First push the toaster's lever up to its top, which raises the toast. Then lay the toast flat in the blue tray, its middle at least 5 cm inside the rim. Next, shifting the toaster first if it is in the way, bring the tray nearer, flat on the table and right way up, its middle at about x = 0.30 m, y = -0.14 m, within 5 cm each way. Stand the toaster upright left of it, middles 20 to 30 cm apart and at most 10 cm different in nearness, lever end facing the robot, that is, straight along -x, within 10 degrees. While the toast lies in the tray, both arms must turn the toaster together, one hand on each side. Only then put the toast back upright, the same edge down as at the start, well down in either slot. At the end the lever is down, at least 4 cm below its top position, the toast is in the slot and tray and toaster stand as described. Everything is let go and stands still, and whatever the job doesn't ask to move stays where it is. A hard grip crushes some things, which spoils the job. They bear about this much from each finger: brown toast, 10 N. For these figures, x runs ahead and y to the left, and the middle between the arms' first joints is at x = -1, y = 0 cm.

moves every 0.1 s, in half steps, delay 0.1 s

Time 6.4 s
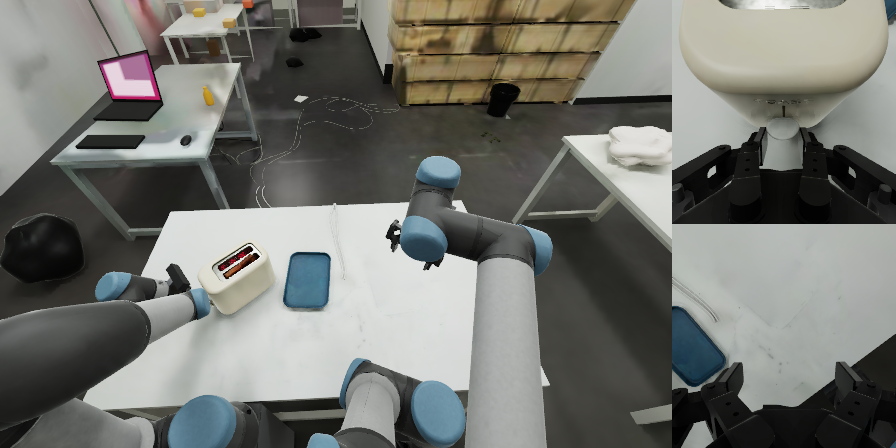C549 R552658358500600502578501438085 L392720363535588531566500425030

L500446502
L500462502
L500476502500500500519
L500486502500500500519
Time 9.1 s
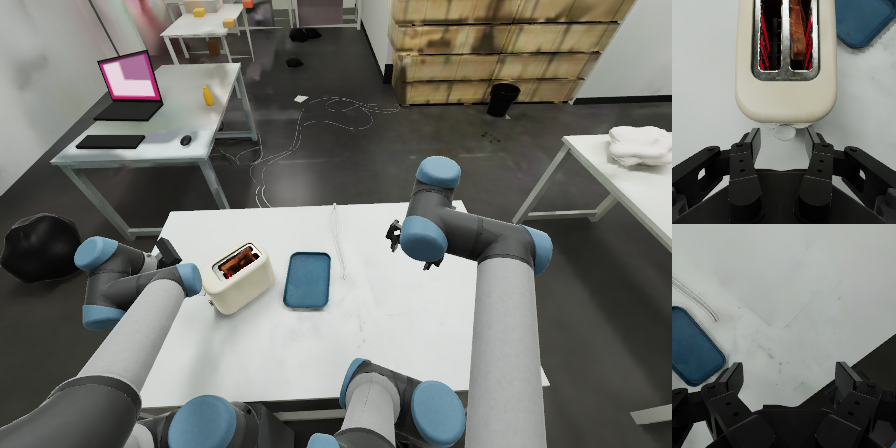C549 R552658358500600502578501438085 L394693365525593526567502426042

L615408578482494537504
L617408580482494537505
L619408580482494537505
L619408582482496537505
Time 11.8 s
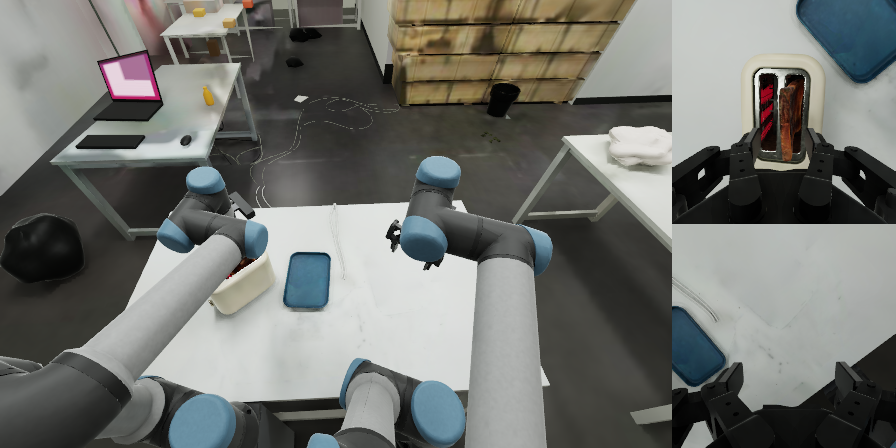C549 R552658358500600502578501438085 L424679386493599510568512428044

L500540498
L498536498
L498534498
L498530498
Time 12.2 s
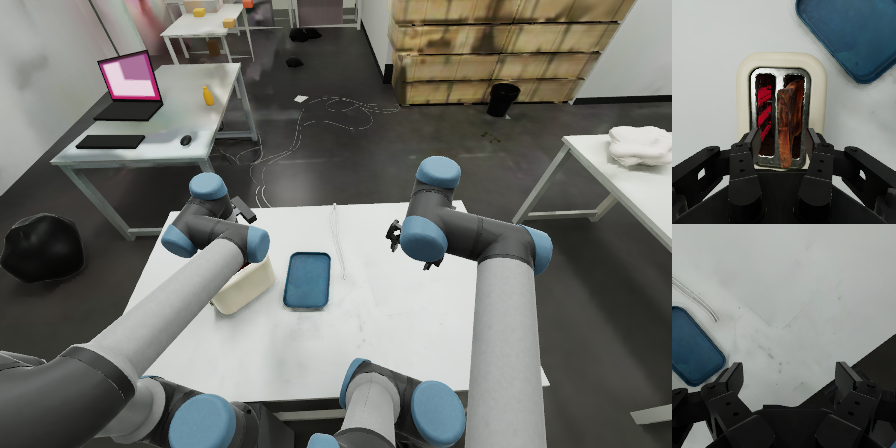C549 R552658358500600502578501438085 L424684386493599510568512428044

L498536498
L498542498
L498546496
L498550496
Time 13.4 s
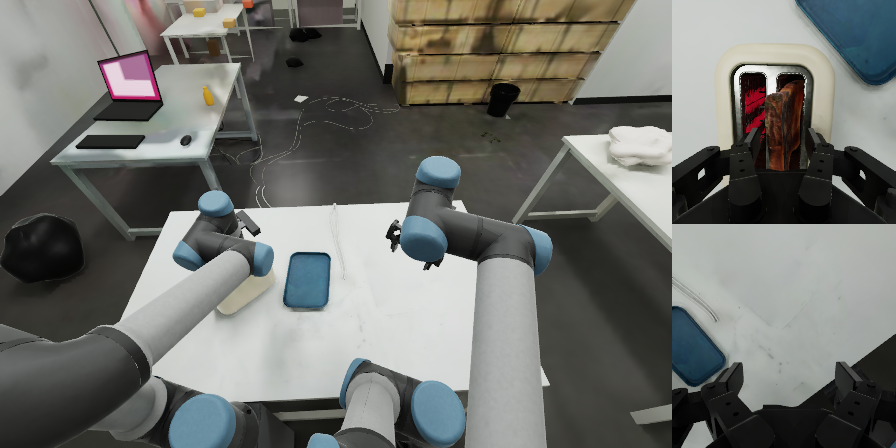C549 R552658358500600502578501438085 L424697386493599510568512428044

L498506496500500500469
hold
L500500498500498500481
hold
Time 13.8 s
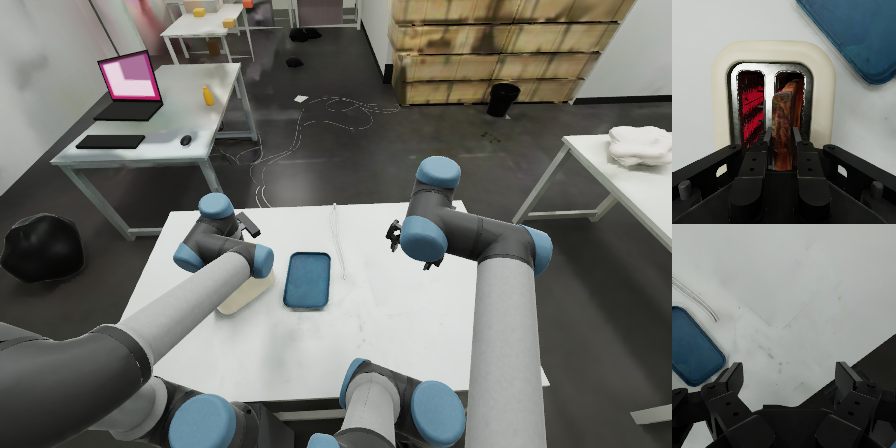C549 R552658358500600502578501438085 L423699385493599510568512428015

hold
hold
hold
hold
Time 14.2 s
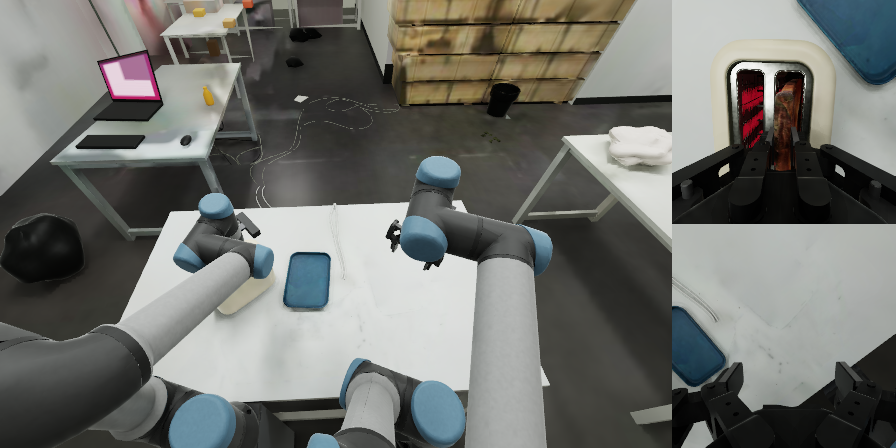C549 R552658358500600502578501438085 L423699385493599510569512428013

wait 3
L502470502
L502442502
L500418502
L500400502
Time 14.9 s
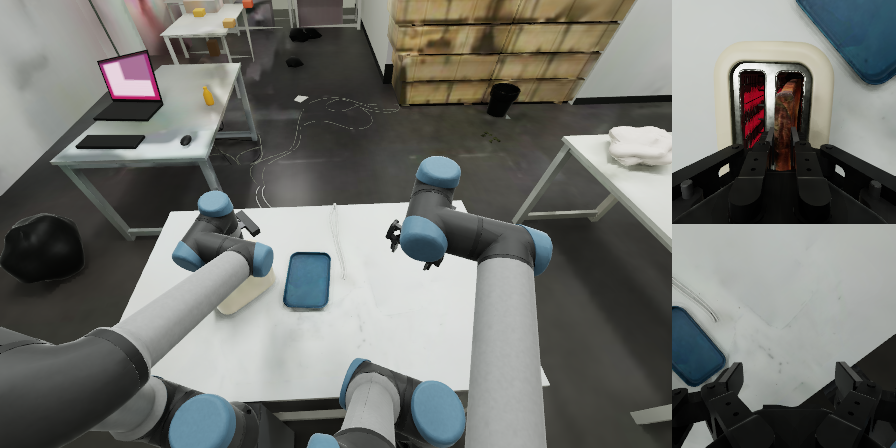C549 R552658358500600502578501438085 L424695385492599510569512428013

L500392502
L500388502
L502404502500502500500
L504422500
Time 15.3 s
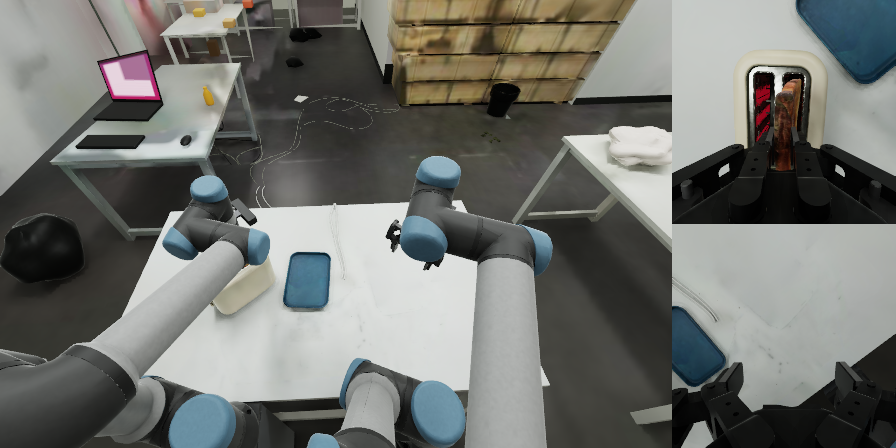C549 R552658358500600502578501438085 L424683385492599510569512428013

L510442501498506500500
L516456503498508500500
L548450507494522504500
L579440511490536505500
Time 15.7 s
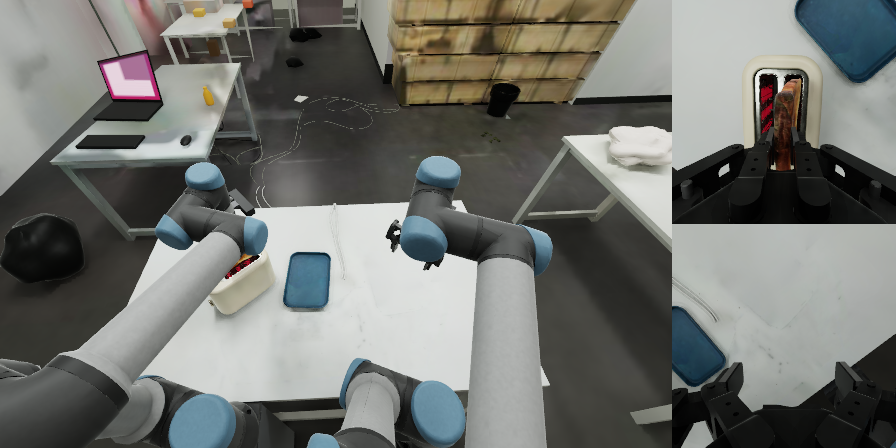C549 R552658358500600502578501438085 L425675386492599509567512427013

L605428513486548507500
L623422516484554507500
L631418517484558507500
L635416517483560509500
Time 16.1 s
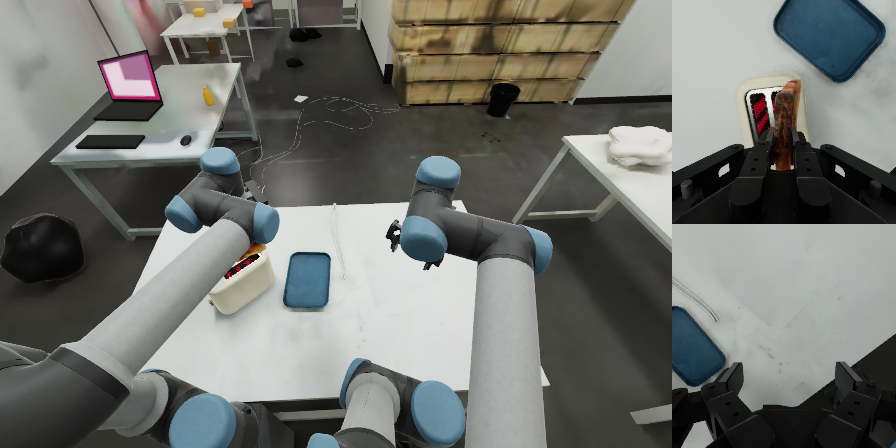C549 R552658358500600502578501438085 L436667387491599506553509416013

L637416517481562509500
L639416517481562509500
L605436513486548507500
L574458509490532505500
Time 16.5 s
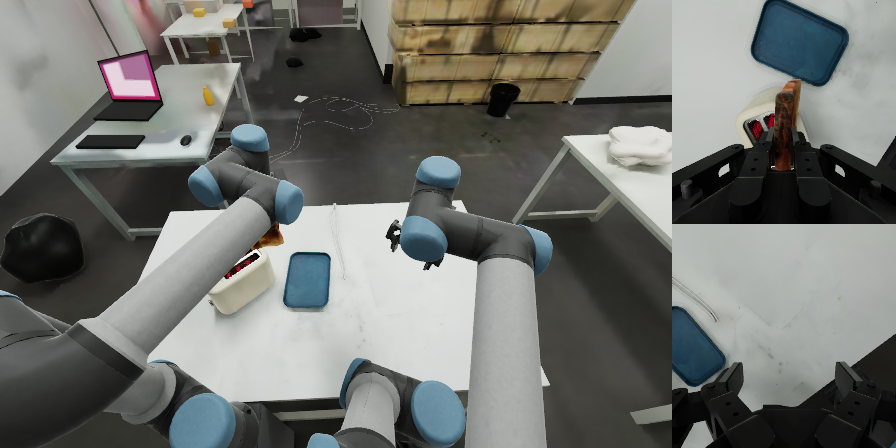C549 R552658358500600502578501438085 L452657389489599501530504405013

L542478505494518502500
L520490503498510502500
L510498503
L504500502
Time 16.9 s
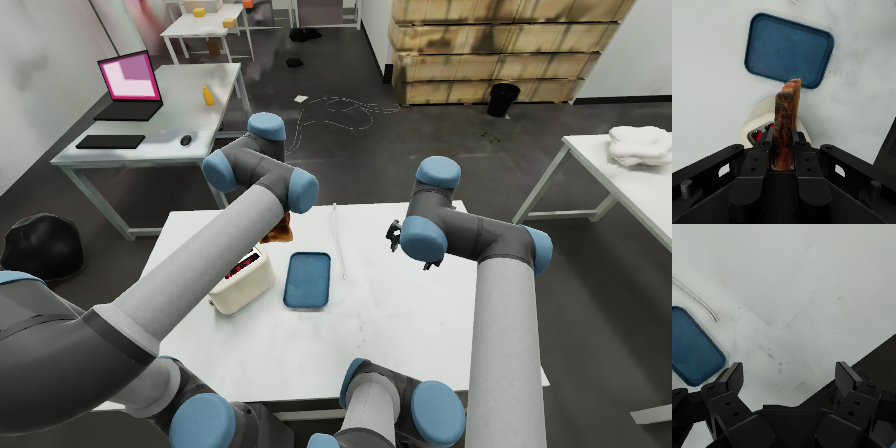C549 R552658358500600502578501438085 L459652390487599499520502402013

L502502502
hold
hold
hold
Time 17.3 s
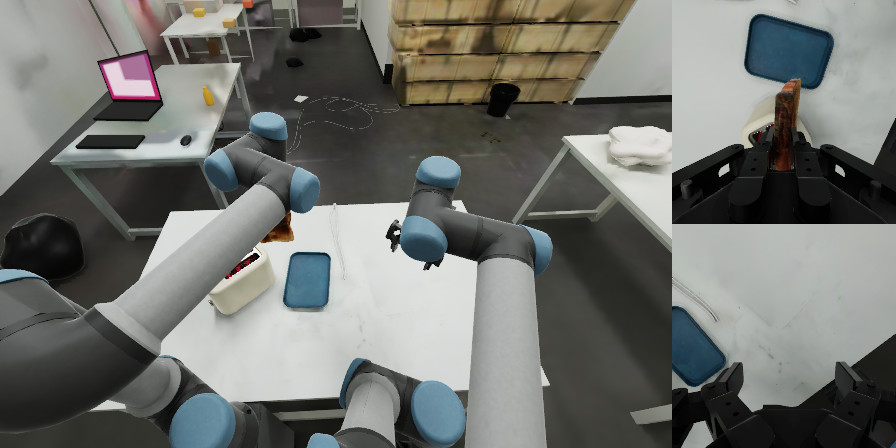C549 R552658358500600502578501438085 L459652390487599499519502402013

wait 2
L500504500
L504512502498506500500
L510524507496516502500
L515540511494528506500
L523556514491542507500
L529572518489554509500
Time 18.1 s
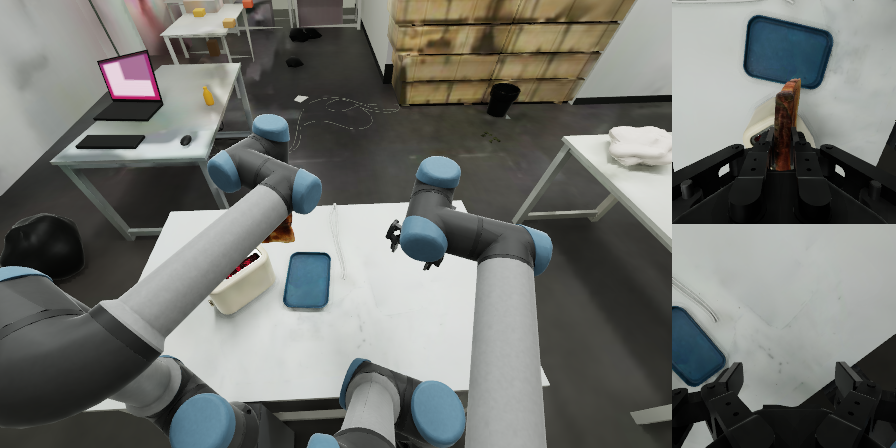C549 R552658358500600502578501438085 L460655391486599499511501401013

L535586518487564511500
L539600519485574513500
L541612519483582515500
L543622517479590515500
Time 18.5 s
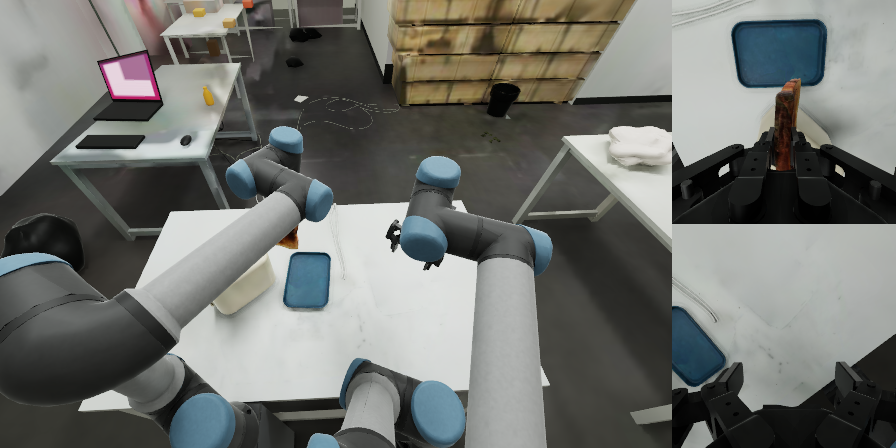C549 R552658358500600502578501438085 L465666394481598498484495401013

L545628513477596517500
L545634511475598516500
L544636507473602518500
L542638503471602518500
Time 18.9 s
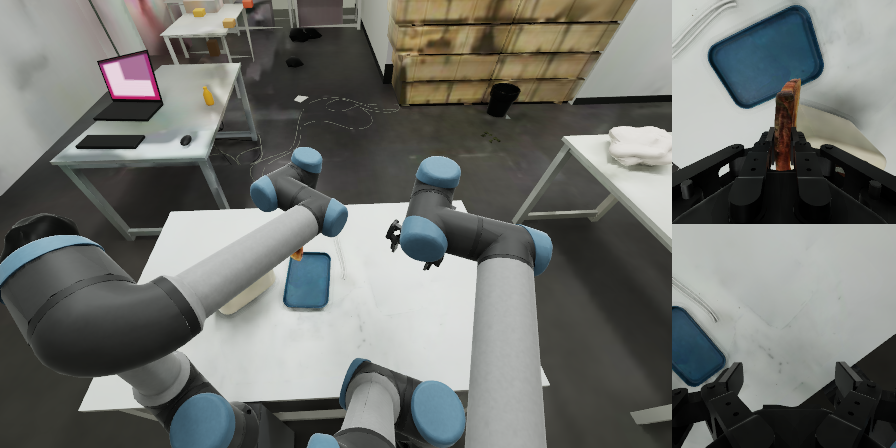C549 R552658358500600502578501438085 L470681396474596498448484416013

L538636497469602518500
L534634494469600518500
L531628490469596518500
L527622488469590518500
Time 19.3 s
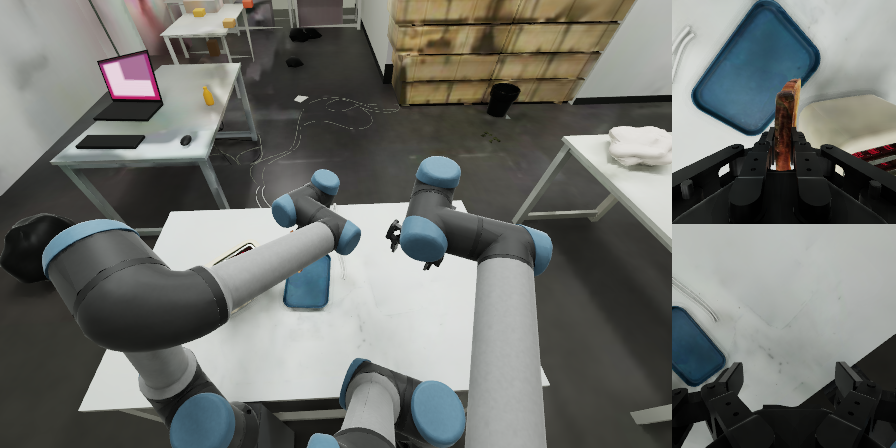C549 R552658358500600502578501438085 L474695396467594499423472443013

L523612485469584516500
L519602485471576516500
L517590485473568514500
L513576485477558513500
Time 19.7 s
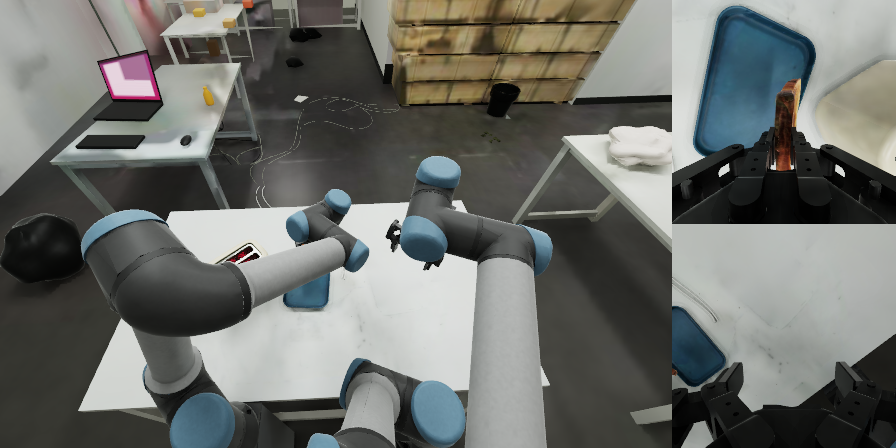C549 R552658358500600502578501438085 L477710395460592501410461482013

L509562487481548511500
L507546488486534507500
L503530492492522505500
L500518494494512502500
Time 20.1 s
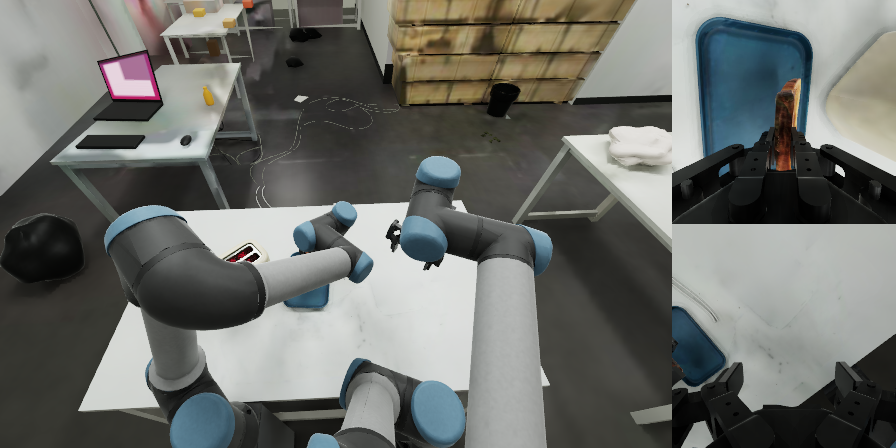C549 R552658358500600502578501438085 L479716393457590502410457501013

L500510496498506502500
L500506496
L500504496
L498504498
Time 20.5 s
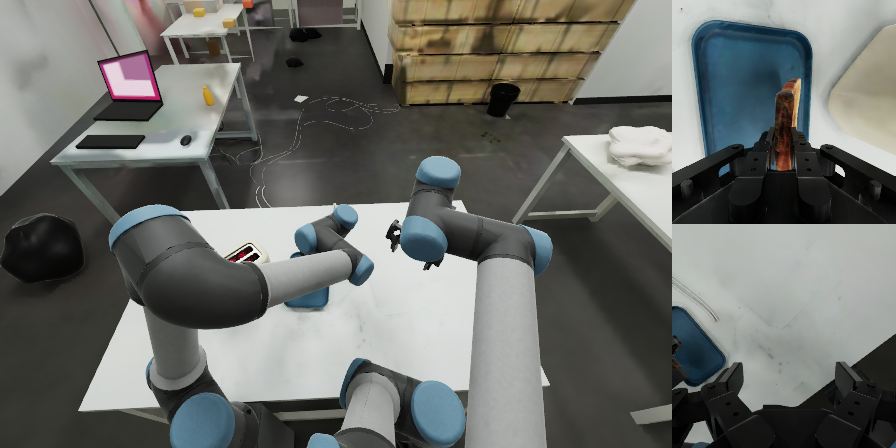C549 R552658358500600502578501438085 L479717393456590502410456504013

L498502498
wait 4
L500510500
L500522500
L500534500
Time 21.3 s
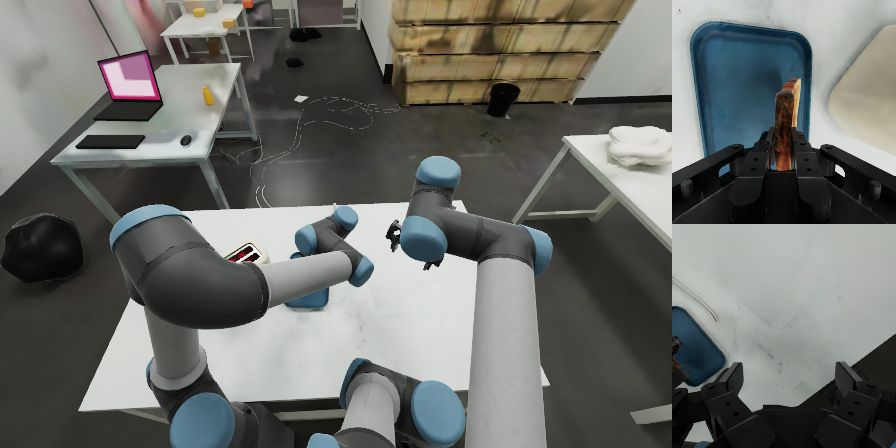C549 R552658358500600502578501438085 L479718393456590502410456504013

L500542498
L500544498
L500534498
L502524498
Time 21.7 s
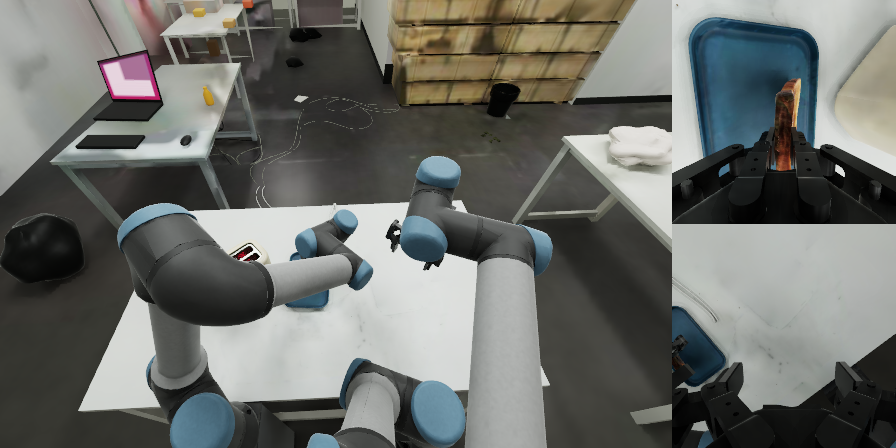C549 R552658358500600502578501438085 L479722393456590502410456504013

L502514500500500500517
L502506500500500500517
L500502500500500500527
L500502500500500500527
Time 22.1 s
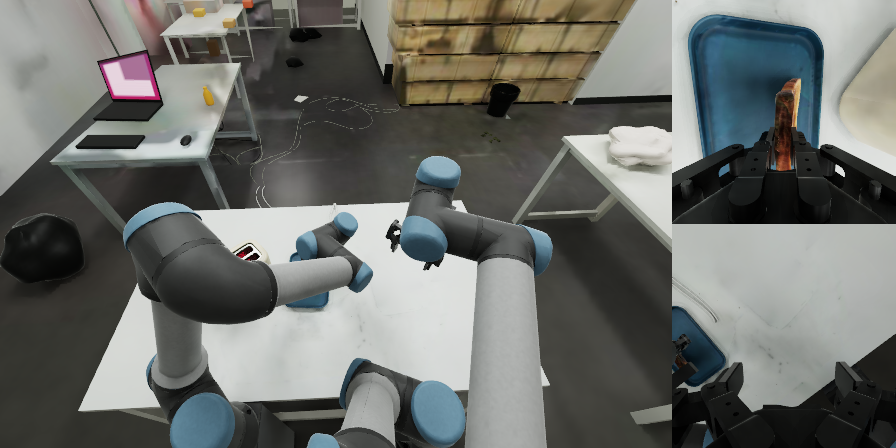C549 R552658358500600502578501438085 L479725393456590502410456504019

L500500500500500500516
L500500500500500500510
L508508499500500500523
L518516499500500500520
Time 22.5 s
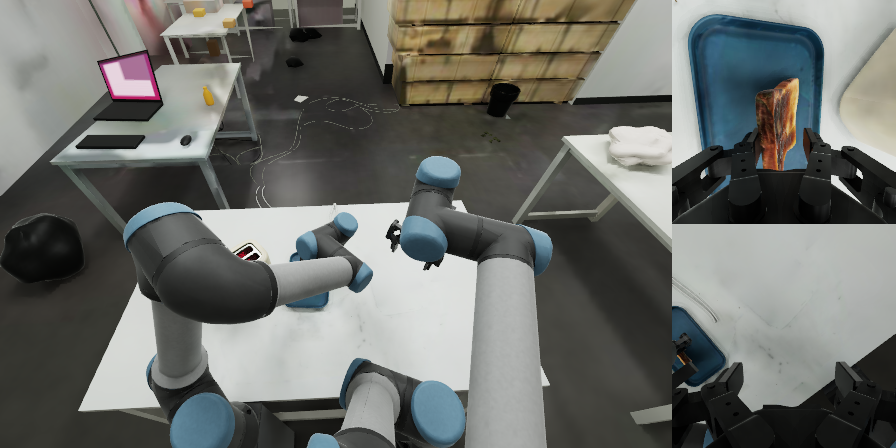C549 R552658358500600502578501438085 L479725393456590502410456504040

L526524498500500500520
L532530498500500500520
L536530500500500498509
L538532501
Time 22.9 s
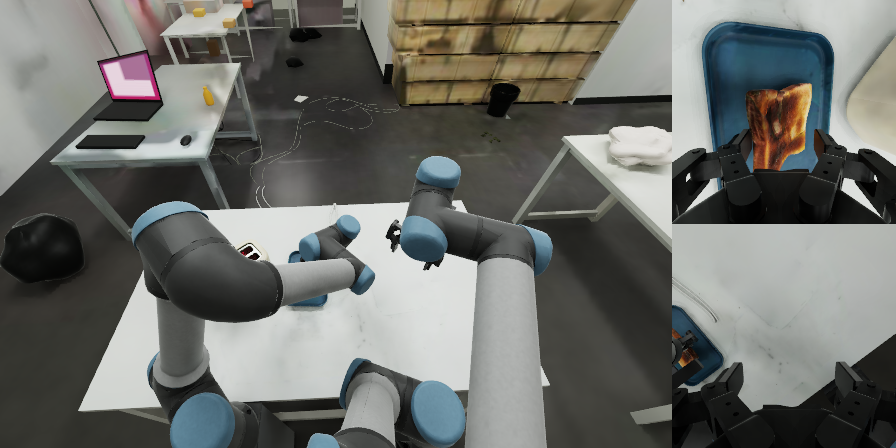C549 R552658358500600502578501438085 L481728392455590502411455504060

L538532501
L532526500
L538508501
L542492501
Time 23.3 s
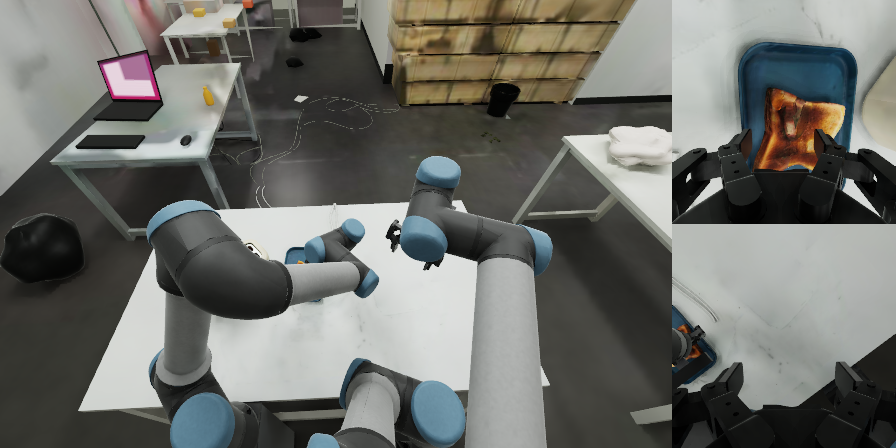C549 R552658358500600502578501438085 L485731392456590502410456504060

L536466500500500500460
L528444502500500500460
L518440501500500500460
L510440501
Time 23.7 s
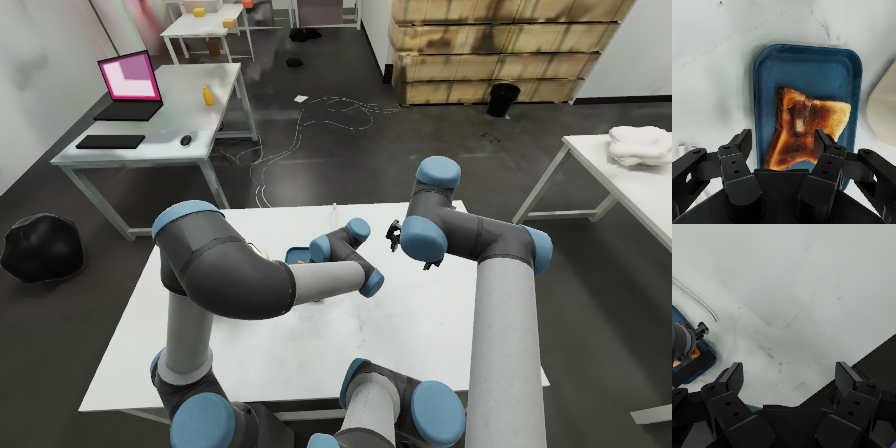C549 R552658358500600502578501438085 L489729392456590502411456505054

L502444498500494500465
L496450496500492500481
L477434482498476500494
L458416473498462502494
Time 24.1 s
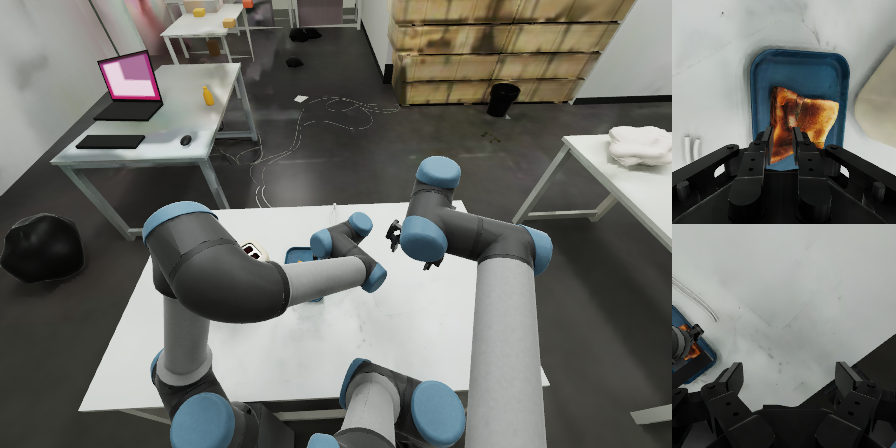C549 R552658358500600502578501438085 L489723391455589501411455503018

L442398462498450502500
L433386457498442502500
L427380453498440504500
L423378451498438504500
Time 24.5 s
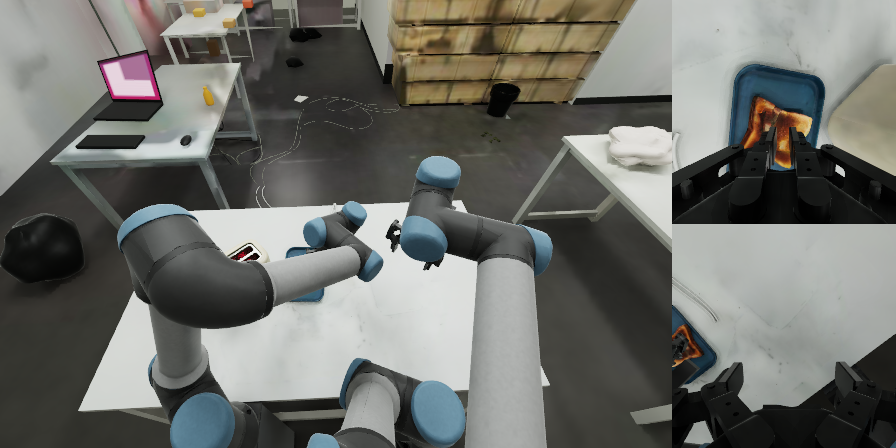C549 R552658358500600502578501438085 L483713387455589492412454488014

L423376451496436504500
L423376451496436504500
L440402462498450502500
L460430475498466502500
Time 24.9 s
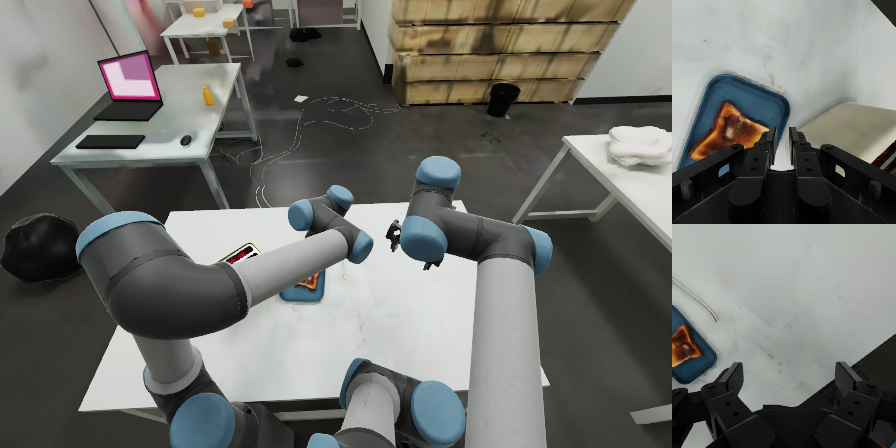C549 R552658358500600502578501438085 L473698380457587477420452464014

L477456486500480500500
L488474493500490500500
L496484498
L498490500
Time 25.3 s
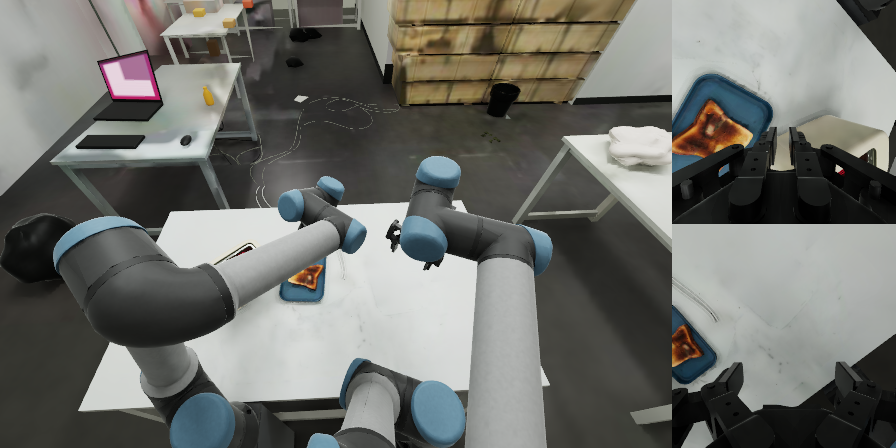C549 R552658358500600502578501438085 L470693378458587474424451458014

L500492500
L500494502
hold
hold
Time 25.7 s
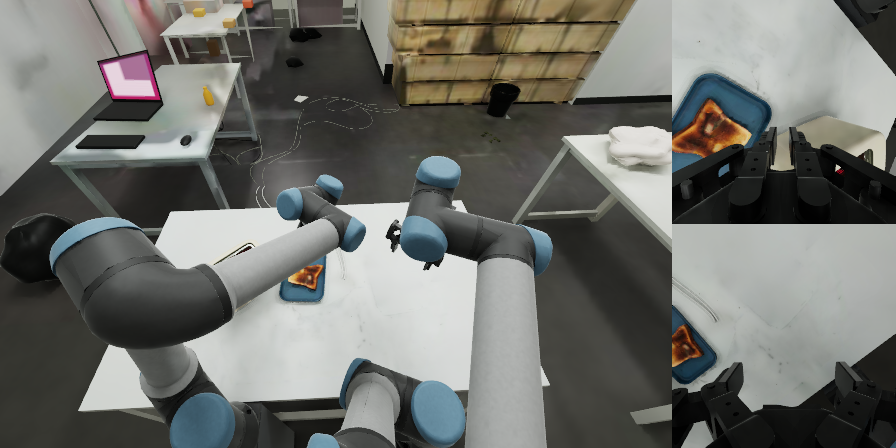C549 R552658358500600502578501438085 L470692378459587473424451457014

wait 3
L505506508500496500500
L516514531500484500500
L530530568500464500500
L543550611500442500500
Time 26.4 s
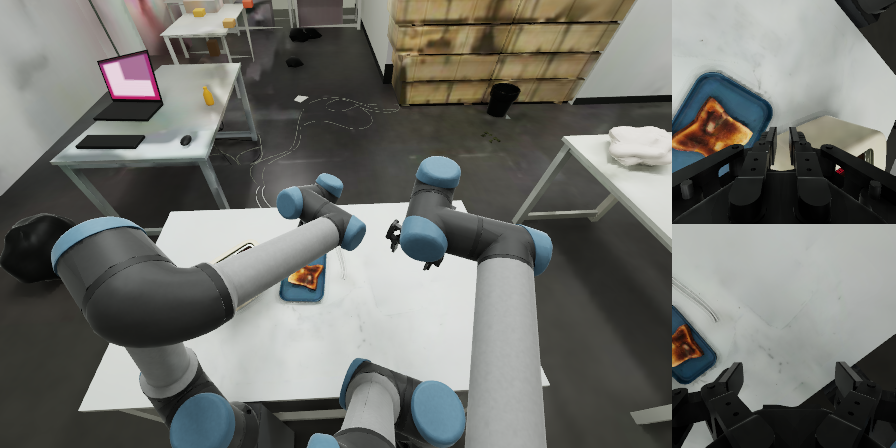C549 R552658358500600502578501438085 L470692380460587473425451455014

L548576652498422502500
L546606687496406504500
L534636709494396506500
L521616666494416506500
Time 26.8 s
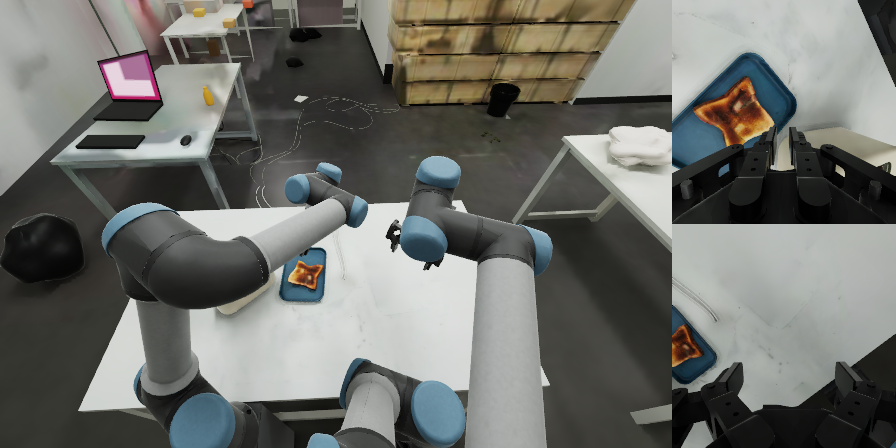C549 R552658358500600502578501438085 L476700396469587462441451436014

L505632667491414507500
L489644660489416507500
L478654655489416507500
L471650638489422507500
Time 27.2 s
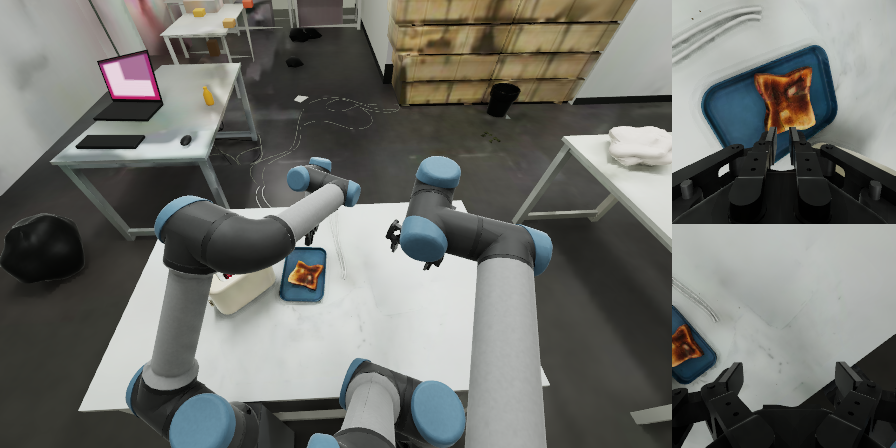C549 R552658358500600502578501438085 L478715418484585451469448420014

L471624606491438507500
L477586569494458506500
L485554539494476504500
L491532517496488502500
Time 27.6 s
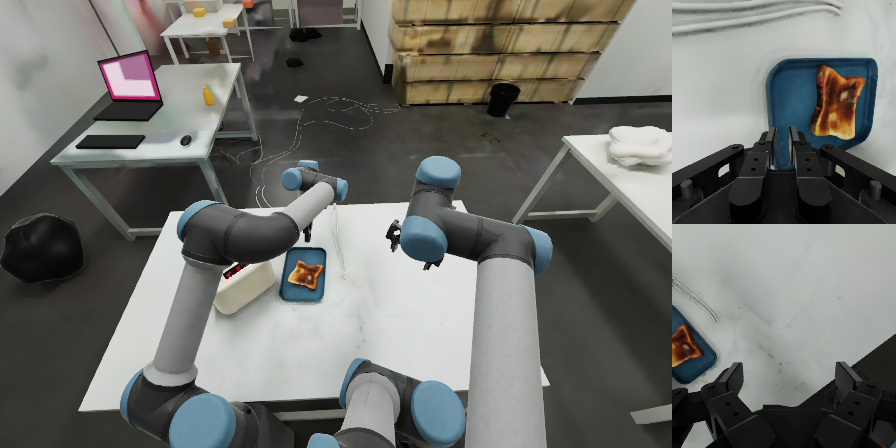C549 R552658358500600502578501438085 L475729432496584445493445417014

L495518508498494502500
L498512502
L498510500
L500508498
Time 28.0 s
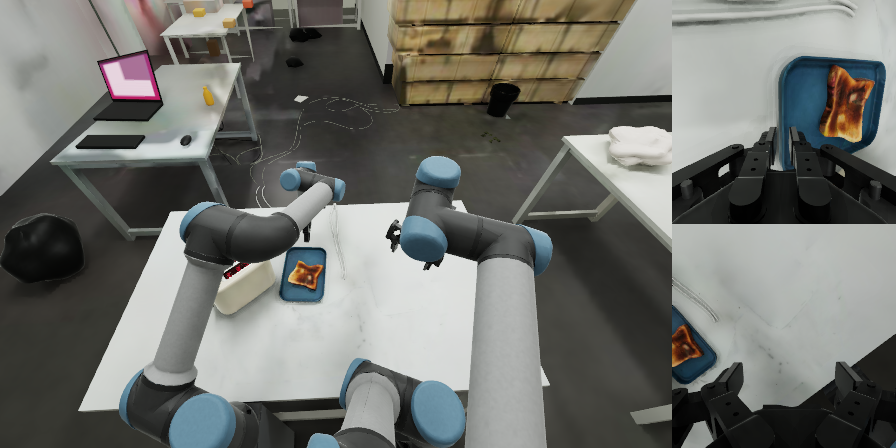C549 R552658358500600502578501438085 L474732434497583444496444417014

L500506498
hold
hold
hold
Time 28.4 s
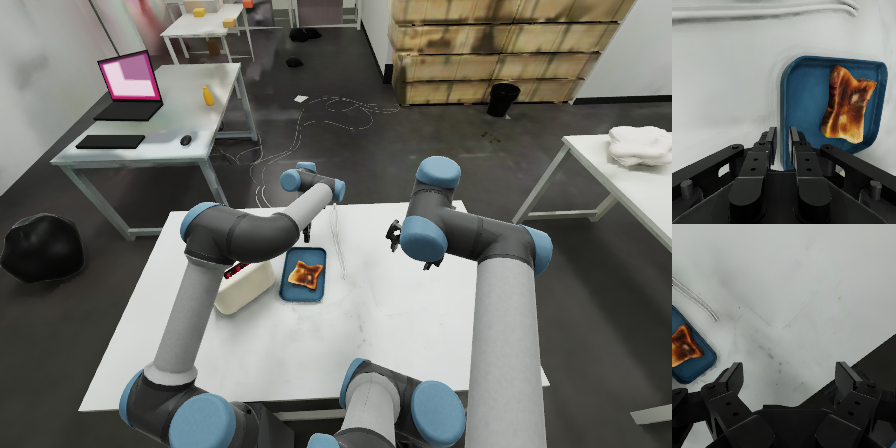C549 R552658358500600502578501438085 L474733434497583444497444417014

hold
L501508492
L501518486
L501526480
L502532476
L502532476
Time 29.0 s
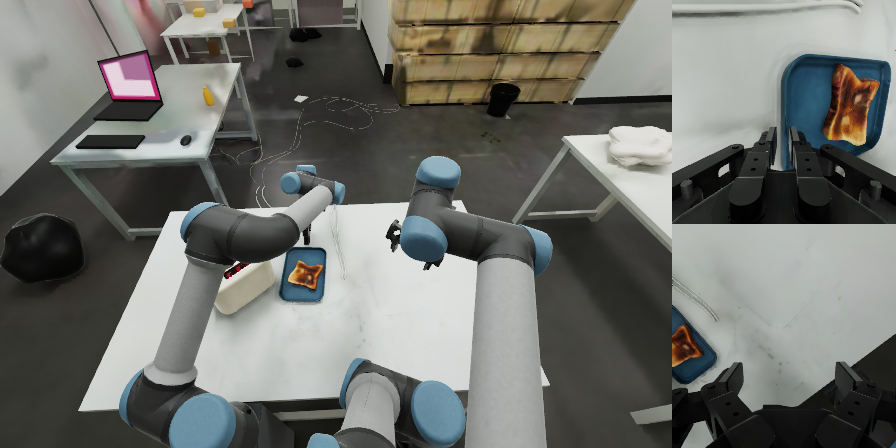C549 R552658358500600502578501438085 L474735432497583444497444417014

L501522482
L503512488
L503502490
L503496488
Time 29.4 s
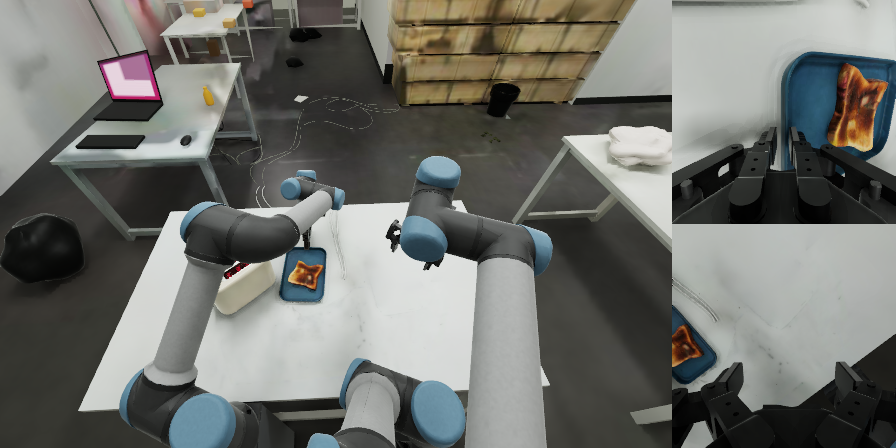C549 R552658358500600502578501438085 L474739430497583444497444417014

L503494490500500498488
L503494492500500498488
L502494496500500498488
L502494498
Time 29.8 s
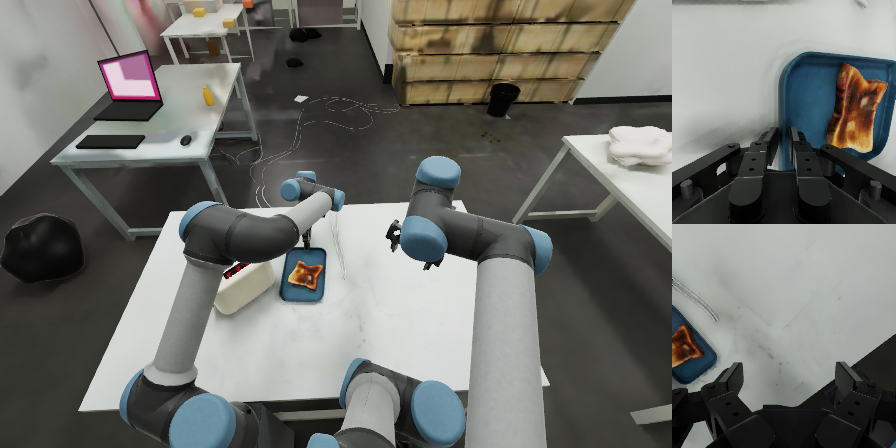C549 R552658358500600502578501438085 L474739429497583444497444417011

L502494498500500500494
L500490498500502500494
L500490498500502500494
L500490498
L502490500
L502492500
L502492502
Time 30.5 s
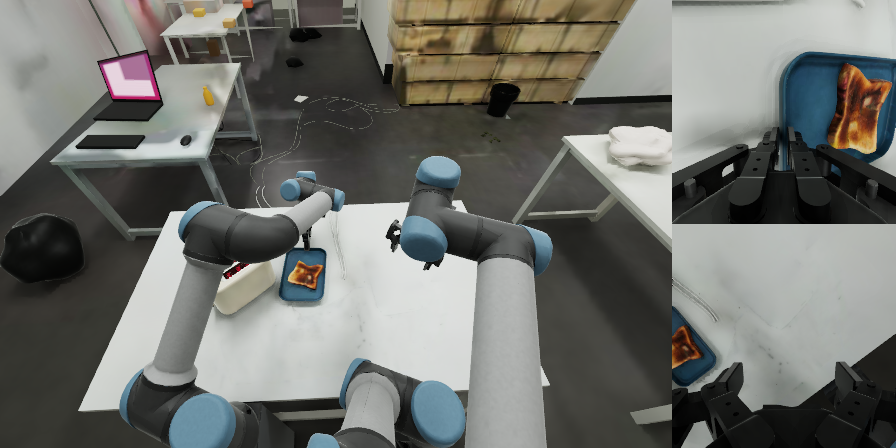C549 R552658358500600502578501438085 L474739428497583444496444418008

L502490502
L500486502
L497488492500494500492
L493490480500488500492
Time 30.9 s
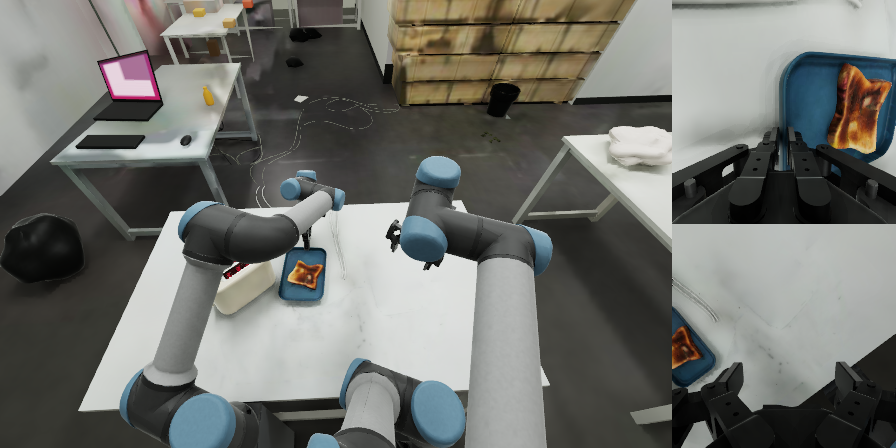C549 R552658358500600502578501438085 L474738428497583444496444418008

L488494469500484500492
L484496463500480500492
L483498459500480500492
L485500461500482500492
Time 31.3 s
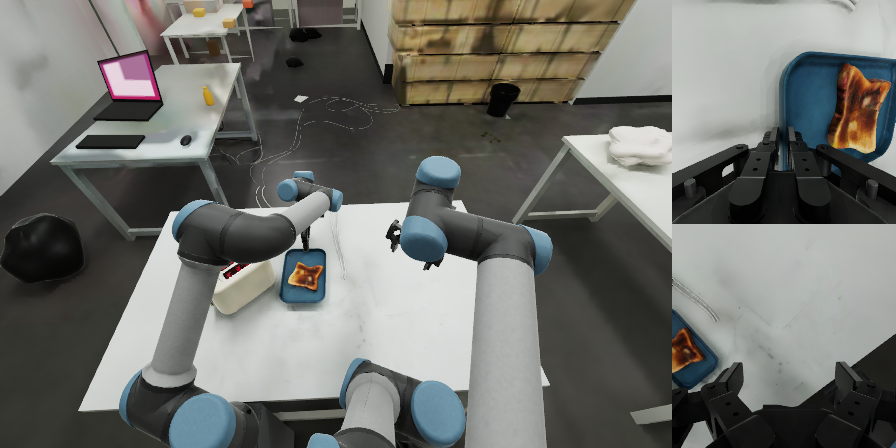C549 R552658358500600502578501438085 L473736424500583444501444417008

L487500459500482500492
L489502459500482500492
L489502457502480500492
L489502455502480500492
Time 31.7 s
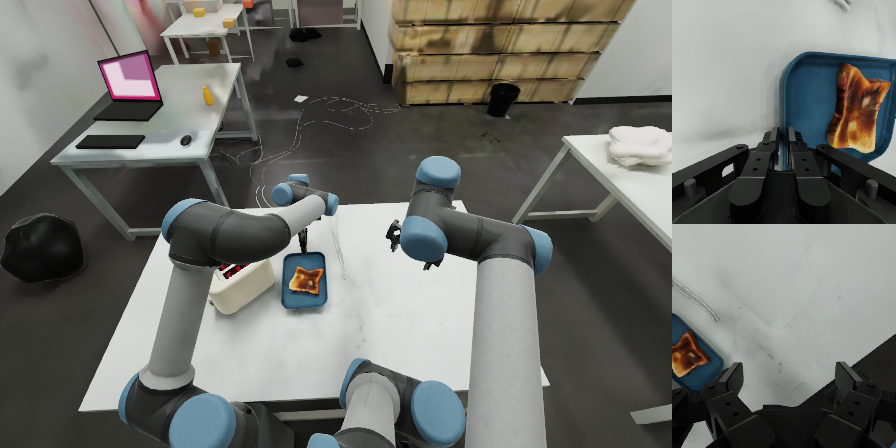C549 R552658358500600502578501438085 L472736420504583444506443418008

L489502453500480500492
L489502453500480498492
L491504459500484498492
L495504460500484498492
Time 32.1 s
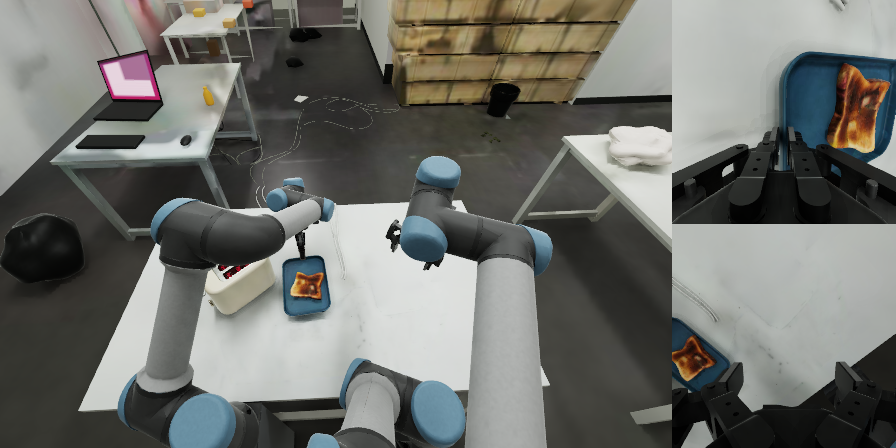C549 R552658358500600502578501438085 L470736414508583444513444418008

L497504460500484500492
L499502456500482500492
L501502454500482500492
L501502452500480500492
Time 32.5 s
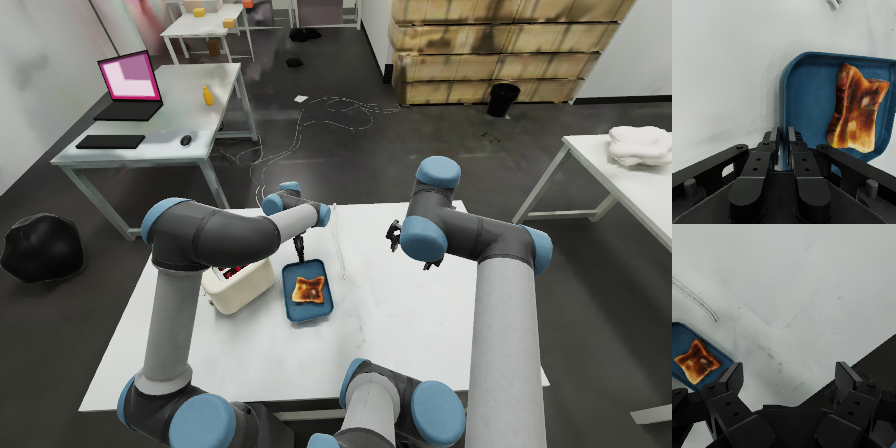C549 R552658358500600502578501438085 L470736409512583445518444419008

L501502452500480500492
L501502458500482500492
L507502458500484500492
L511502459500484500492
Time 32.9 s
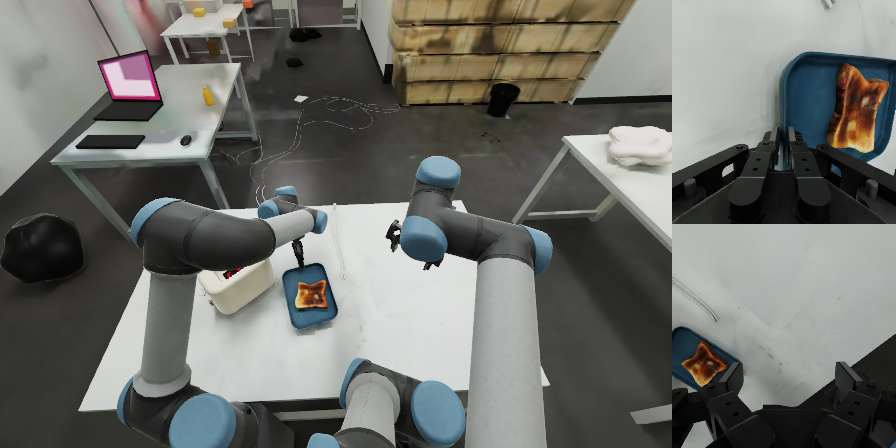C549 R552658358500600502578501438085 L470736403516583446524444421008

L515502459500484500492
L517502457500484500492
L519502455500484500492
L521504455500484500492
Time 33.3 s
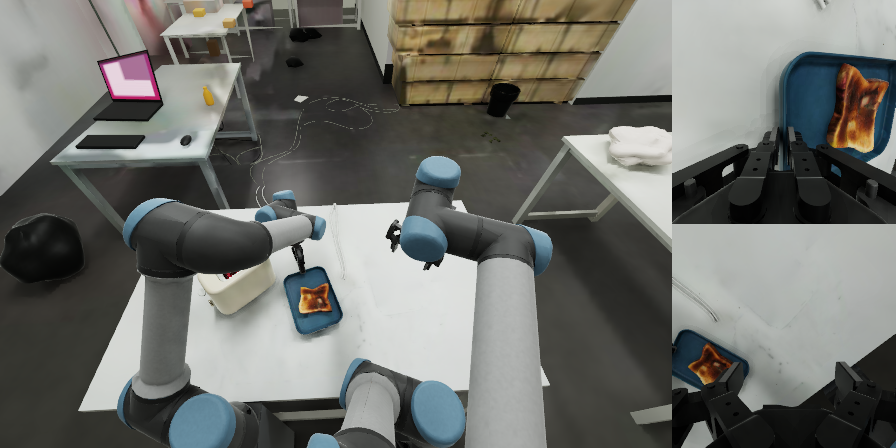C549 R552658358500600502578501438085 L472736398519583447529444422008

L521504455500484498492
L525504460500484498492
L530502464500486498492
L534502466500486500492
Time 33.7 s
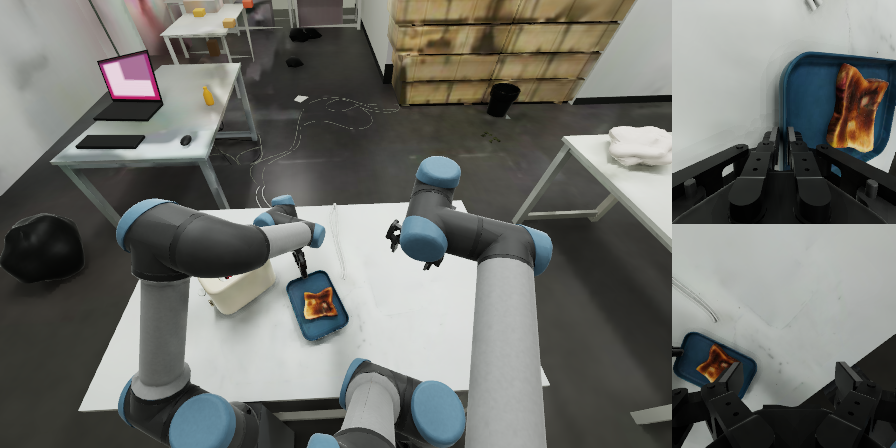C549 R552658358500600502578501438085 L475736392523583449534444425008

L538502468500488500492
L538502468500488500492
L540502469500488500492
L540502469500488500492
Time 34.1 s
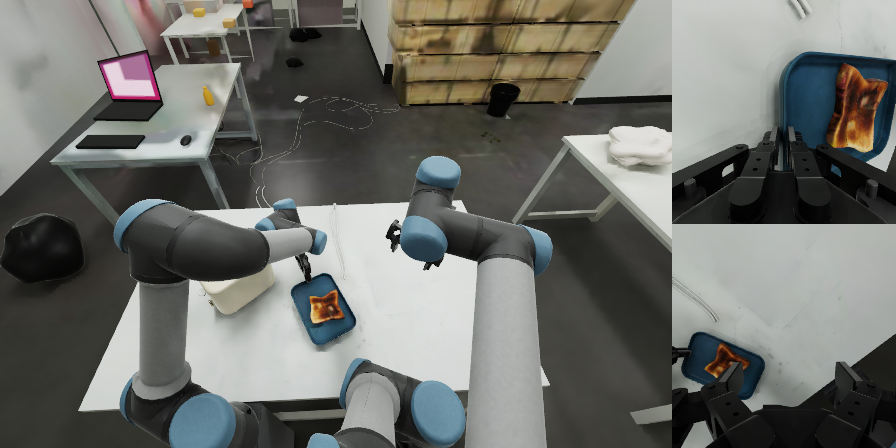C549 R552658358500600502578501438085 L478736389525583450537444426008

L542502473500488500492
L543502479500490500492
L545502483500492500492
L547502485500494500492
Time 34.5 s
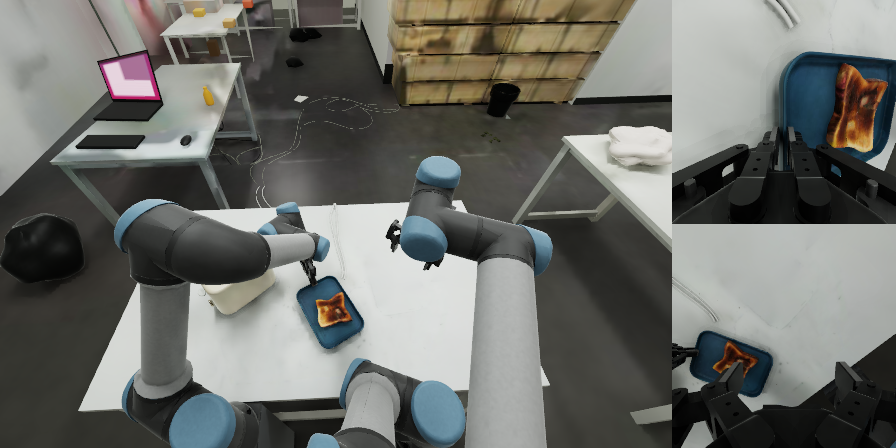C549 R552658358500600502578501438085 L483736386527583451541444428008

L549502485500494500492
L549502487500494498492
L549502487500494498492
L539502491
